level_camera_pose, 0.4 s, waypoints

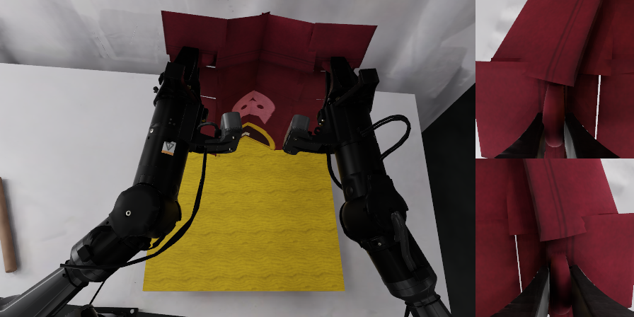R 147 381 322, -10 -8 99, 3 -100 -7, 14. L -67 358 317, 18 -11 98, -11 99 13, 14. Camera 899, 0 91 42, 100 0 0
R537595330490492599503400493014 L483590329518489598489599513014

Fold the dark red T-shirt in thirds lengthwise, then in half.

R536587328489486598499401486009 L479586328517485597499599516010
